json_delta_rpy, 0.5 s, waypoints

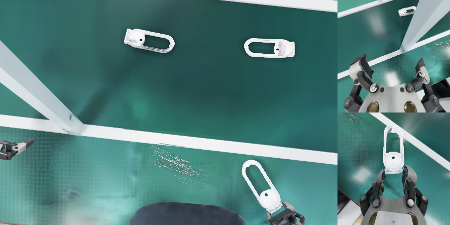R 224 -301 53, 70 42 -57, 59 -80 14, 49. L 346 455 251, 74 -29 -61, -36 -93 1, 121. Camera 182 20 1312, 23 3 -97, 12 -99 0

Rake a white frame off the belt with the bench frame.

{"right": {"position": {"x": 7.3, "y": 7.6, "z": 22.1}, "rotation": {"roll": -2.9, "pitch": -1.2, "yaw": 2.2}, "grip": 0.04}}
